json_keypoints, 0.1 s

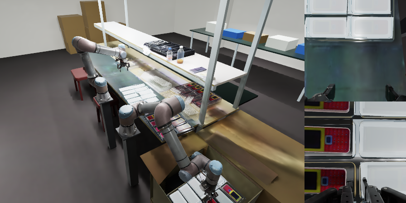R 255 -1007 -161, 0 -1 -100, 0 100 -1, 20. L 355 512 172, 0 0 -100, -99 10 0, 88. Camera -422 -1363 1048, 45 71 -55, 85 -53 0
{"right": {"points": [254.9, -1006.6, -41.2, 255.3, -1027.4, -161.1, 255.4, -987.1, -161.4]}, "left": {"points": [355.2, 512.0, 292.2, 301.3, 517.1, 172.4, 408.2, 506.0, 172.1]}}

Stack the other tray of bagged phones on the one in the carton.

{"right": {"points": [256.4, -998.1, 54.9, 256.8, -1018.5, -65.1, 256.8, -978.4, -65.2]}, "left": {"points": [355.3, 512.1, 292.3, 301.6, 517.3, 172.5, 408.3, 506.2, 172.2]}}
